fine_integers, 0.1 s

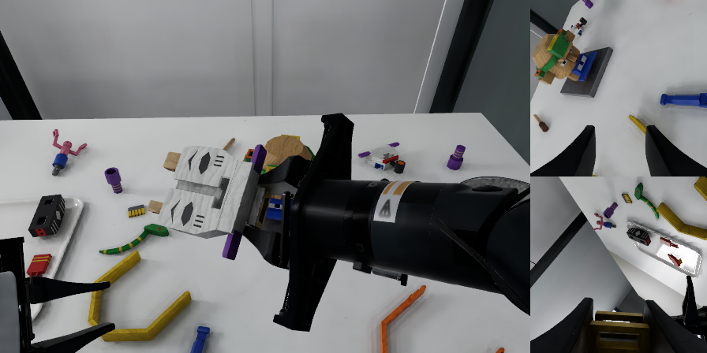R 230 -11 235, 56 70 -44, -78 27 -57, 33. L 198 157 125, 54 -72 -44, -74 -17 -65, 35. Camera -2 -21 470, 76 1 -65, 0 -100 -1
22994,-1093,23532,-14411,14335,1323,3316,19838,15654,12483,17020,-19807,16305,3512

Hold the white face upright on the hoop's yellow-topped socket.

21221,-1652,22484,-13983,16028,3422,0,20070,16169,12495,15805,-21771,16229,3513
